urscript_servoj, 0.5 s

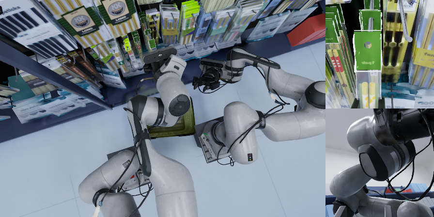R joints -101 78 54 -141 19 80 -91, 240 -204 719, -36 68 64, 58 70 -42, 43. L joints 18 -51 -67 -151 -27 161 -31, 421 -47 783, 76 -1 -64, -1 -100 0, 22. Camera 98 29 1514, 13 -5 -99, -31 -95 1
servoj([-1.7561, 1.3599, 0.9448, -2.4546, 0.3384, 1.3965, -1.5842]) # right
rq_move(131) # right
servoj([0.3225, -0.8972, -1.1732, -2.6304, -0.4676, 2.8043, -0.5449]) # left
rq_move(193) # left

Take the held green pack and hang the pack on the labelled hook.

rq_move(134) # right
servoj([0.3817, -0.8630, -1.2175, -2.6226, -0.4669, 2.8624, -0.5451]) # left
rq_move(255) # left
